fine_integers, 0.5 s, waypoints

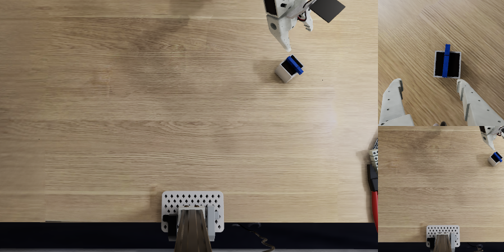R 188 195 111, 38 38 -84, 66 -75 -4, 49. Camera 462 4 648, -18 -2 -98, -4 100 -1
18782,19538,11077,-26351,-9863,-7432,4950

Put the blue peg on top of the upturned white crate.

done
